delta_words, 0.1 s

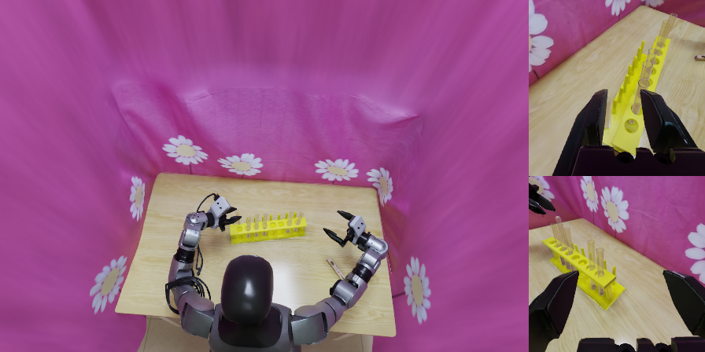R 255 979 437, -74 19 65, 66 2 75, 82. L -87 991 470, 77 47 42, 50 -4 -86, 31. Camera 1172, 1 84 54, 100 -1 0

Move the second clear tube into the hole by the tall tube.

R right 0 L right 18 up 4 near 22 tipaway 3 tipright 4 open 4
